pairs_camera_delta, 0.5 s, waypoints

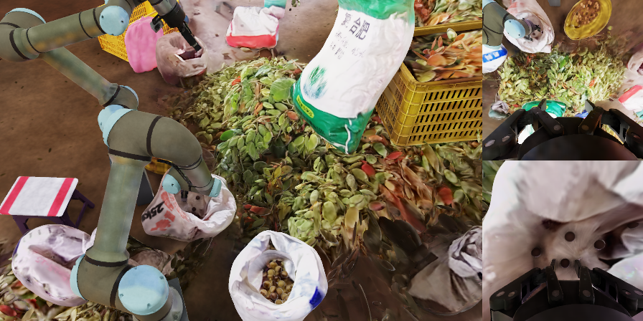R -273 171 1489, -15 64 75, 7 76 -64, 45. L -174 -451 1190, 45 42 79, -36 -72 60, 88. Camera 1368, 1 -65 -76

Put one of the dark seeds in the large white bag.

R: position x=-1 y=+0 z=+0 rotation rx=+0.0 ry=-0.1 rz=+0.0 grip=-36
